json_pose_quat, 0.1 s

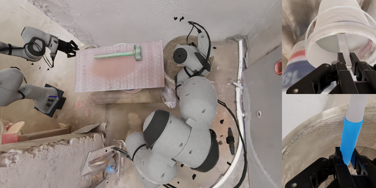R 667 -526 251, 51 -21 -83, -69 -68 -25, 22. L 410 272 243, 16 -51 -84, 95 31 0, 17. Camera 225 -518 1149, 7 25 -97, 39 -90 -20
{"right": {"position": [0.667, -0.526, 0.251], "rotation": [0.012, -0.869, 0.400, -0.290], "gripper": 0.022}, "left": {"position": [0.410, 0.272, 0.243], "rotation": [0.227, 0.564, 0.777, -0.167], "gripper": 0.017}}

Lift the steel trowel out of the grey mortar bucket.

{"right": {"gripper": 0.000}, "left": {"position": [0.411, 0.271, 0.232], "rotation": [0.229, 0.563, 0.776, -0.171], "gripper": 0.000}}
